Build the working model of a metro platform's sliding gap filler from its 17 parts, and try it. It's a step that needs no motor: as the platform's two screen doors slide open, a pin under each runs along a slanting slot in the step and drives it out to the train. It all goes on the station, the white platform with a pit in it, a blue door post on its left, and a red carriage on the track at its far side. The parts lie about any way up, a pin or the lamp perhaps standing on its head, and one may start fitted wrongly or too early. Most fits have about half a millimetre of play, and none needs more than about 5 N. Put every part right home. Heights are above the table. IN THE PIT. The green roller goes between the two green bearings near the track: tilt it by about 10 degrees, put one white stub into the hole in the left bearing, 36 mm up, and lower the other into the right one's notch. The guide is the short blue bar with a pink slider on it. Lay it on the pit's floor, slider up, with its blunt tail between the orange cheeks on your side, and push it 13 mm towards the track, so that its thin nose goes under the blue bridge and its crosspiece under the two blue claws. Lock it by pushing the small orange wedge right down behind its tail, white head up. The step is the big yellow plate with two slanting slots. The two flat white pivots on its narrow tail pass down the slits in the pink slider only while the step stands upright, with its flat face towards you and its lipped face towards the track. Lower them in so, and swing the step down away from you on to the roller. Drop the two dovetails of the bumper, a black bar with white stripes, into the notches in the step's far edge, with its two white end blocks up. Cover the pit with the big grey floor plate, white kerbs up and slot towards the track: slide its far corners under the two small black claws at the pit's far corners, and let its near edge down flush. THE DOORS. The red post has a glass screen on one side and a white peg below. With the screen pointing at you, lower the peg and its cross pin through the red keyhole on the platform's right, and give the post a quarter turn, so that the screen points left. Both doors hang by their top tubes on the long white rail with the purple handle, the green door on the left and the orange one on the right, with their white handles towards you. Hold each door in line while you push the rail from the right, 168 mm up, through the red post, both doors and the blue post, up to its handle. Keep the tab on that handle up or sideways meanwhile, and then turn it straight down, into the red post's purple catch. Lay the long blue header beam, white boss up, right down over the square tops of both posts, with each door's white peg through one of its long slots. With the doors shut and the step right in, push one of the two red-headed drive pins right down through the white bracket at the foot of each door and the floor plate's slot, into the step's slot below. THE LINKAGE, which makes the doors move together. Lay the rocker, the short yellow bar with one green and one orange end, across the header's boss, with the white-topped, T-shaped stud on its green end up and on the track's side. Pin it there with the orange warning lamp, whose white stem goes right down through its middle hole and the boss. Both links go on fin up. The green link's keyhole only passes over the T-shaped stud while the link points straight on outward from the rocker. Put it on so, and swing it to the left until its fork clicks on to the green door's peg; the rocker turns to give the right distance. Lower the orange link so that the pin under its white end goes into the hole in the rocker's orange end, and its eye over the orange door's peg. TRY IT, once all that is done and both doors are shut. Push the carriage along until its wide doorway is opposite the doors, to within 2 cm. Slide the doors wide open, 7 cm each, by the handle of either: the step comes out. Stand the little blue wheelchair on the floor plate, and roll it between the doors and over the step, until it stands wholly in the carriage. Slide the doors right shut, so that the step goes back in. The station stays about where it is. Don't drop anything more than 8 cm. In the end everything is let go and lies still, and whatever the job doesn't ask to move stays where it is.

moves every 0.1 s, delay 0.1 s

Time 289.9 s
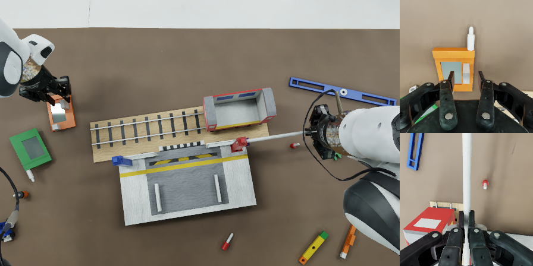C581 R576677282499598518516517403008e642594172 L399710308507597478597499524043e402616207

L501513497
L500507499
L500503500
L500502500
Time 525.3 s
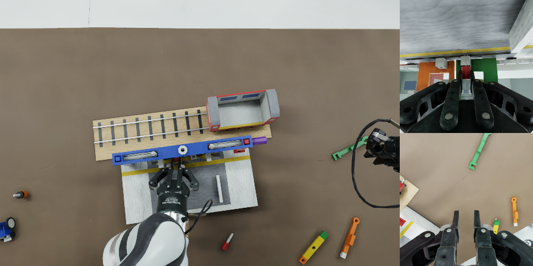C581 R602656264500600499578499437020e657598159 L489695265501554584400499502015e421584156

L502504500
L502504500
L502504500
L502504500
L502504499
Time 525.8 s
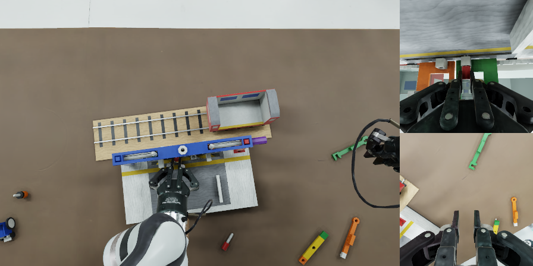C581 R602656264500600499578499437020e657598159 L489695266501554584400499502015e421584157

L502504499
L502504499
L502504499
L502504499
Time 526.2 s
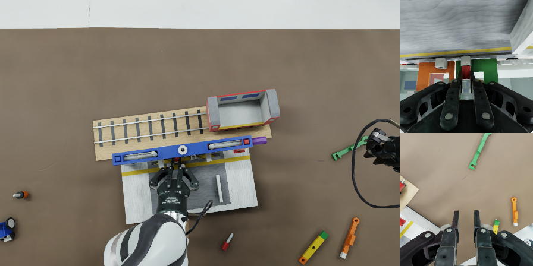C581 R602656264500600499578499437020e657598159 L489695266501553585400499502015e421584157

L502504499
L501502499
L499500499
L499500499500500500514
L500500499500500500507
L499500499500500500507
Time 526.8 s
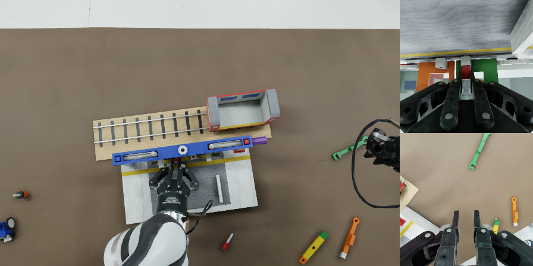C581 R602656264500600499578499437020e657598159 L489695266501553585400499502022e421584157

hold
L499493501
L500488502
L500486503
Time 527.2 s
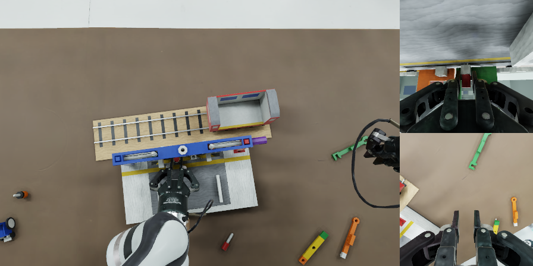C581 R602656264500600499578499437020e657598159 L489698265501555584400499501022e422584158

L499487502
L498490500
L497492499
L496493499
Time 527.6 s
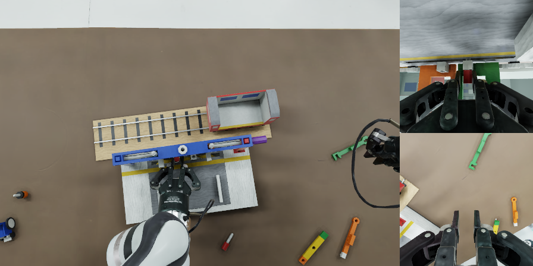C581 R602656264500600499578499437020e657598159 L490696266501554584400500502022e422584158

L496495499
L496497499
L496499499
L496502499
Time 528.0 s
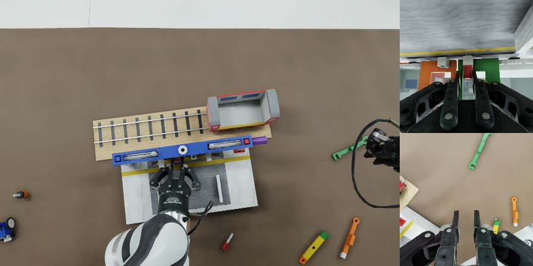C581 R602656264500600499578499437020e657598159 L490694266502553585400500502022e421584157

L496503499
L497504499
L498503499
L499502499
